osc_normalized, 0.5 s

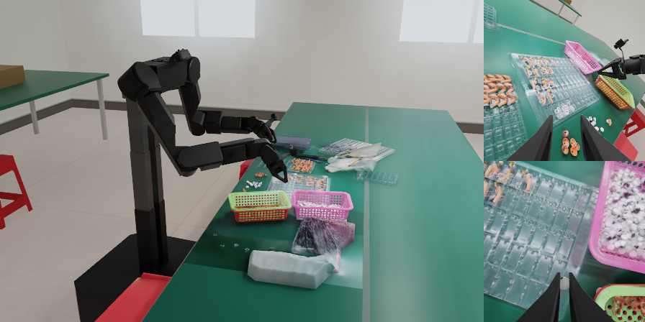R 557 -28 96, 47 23 -85, 46 -89 2, 9. L 404 313 150, 74 -62 -25, -42 -72 55, 29. Camera 989 -1731 815, -32 88 -34, 94 34 0

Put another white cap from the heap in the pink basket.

[0.379, -0.183, 0.043, -0.010, 0.014, -0.154, 0.89, 0.000, 0.000, 0.000, 0.000, 0.000, 0.000, 0.41]
